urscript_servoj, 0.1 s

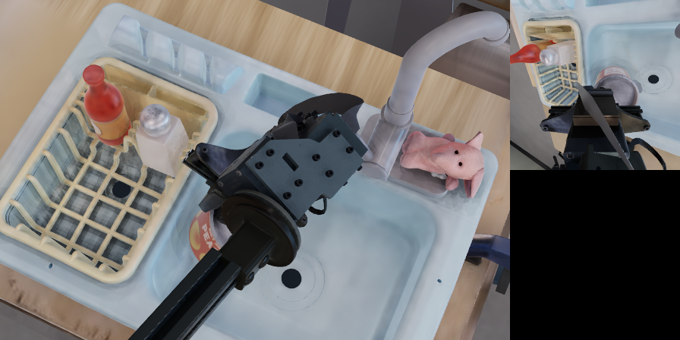R joints -9 5 9 26 86 -15, 299 21 101, -9 46 -88, -1 -89 -46, 7. Camera 97 -110 708, 36 18 -92, 45 -89 0
servoj([-0.1638, 0.0910, 0.1597, 0.4620, 1.4954, -0.2613])
rq_move(222)

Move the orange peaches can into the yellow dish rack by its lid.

servoj([-0.0689, 0.0290, 0.1252, 0.2979, 1.4682, -0.1410])
rq_move(255)
